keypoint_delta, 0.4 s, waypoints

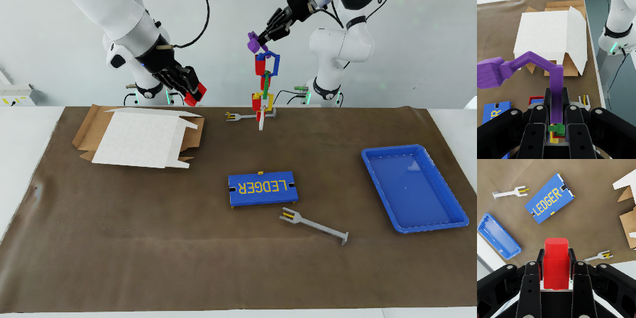R -105 489 543, 50 87 3, -74 41 53, 32. L 79 469 761, -70 71 -7, 1 11 99, 14. Camera 876, 2 82 58, 100 -2 0

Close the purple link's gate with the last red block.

R607432546509485533554469482 L500500500500498486501502514
